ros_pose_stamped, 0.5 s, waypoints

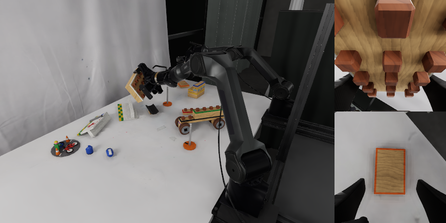R 586 -416 60, 38 -31 -87, -63 -77 0, 82. L 571 16 176, 92 -25 -29, 37 39 84, 95. Camera -47 715 497, 50 -73 -47, -83 -56 0
right_pose: {position: {x: 0.5858, y: -0.4160, z: 0.0602}, orientation: {x: 0.911, y: -0.325, z: 0.238, w: 0.087}}
right_gripper: {position: 0.0819}
left_pose: {position: {x: 0.5714, y: 0.0156, z: 0.1761}, orientation: {x: 0.500, y: 0.630, z: 0.237, w: 0.545}}
left_gripper: {position: 0.0952}

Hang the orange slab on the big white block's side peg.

right_pose: {position: {x: 0.5946, y: -0.4227, z: 0.0152}, orientation: {x: 0.909, y: -0.326, z: 0.246, w: 0.086}}
right_gripper: {position: 0.0814}
left_pose: {position: {x: 0.5715, y: 0.0158, z: 0.1760}, orientation: {x: 0.499, y: 0.631, z: 0.237, w: 0.544}}
left_gripper: {position: 0.0546}
